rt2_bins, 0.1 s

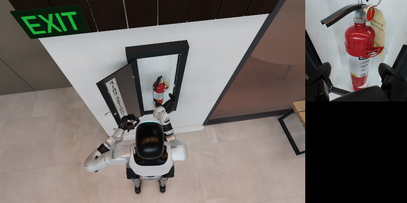R 390 -79 943, 89 37 -28, 38 -93 -1, 89, tips -18 32 133, -20 135 128, -48 46 59. L 217 71 947, 11 -98 -18, 99 11 0, 0, tips -1 80 121, 1 86 128, 45 45 60. Camera -199 -20 1946, 48 1 -87, -2 -100 -2

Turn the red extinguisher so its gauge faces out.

0 128 128 128 128 128 128 1 128 128 128 128 128 128 128 128 128 128 128 128 128 128 128 255 128 128 128 128 128 128 128 128 128
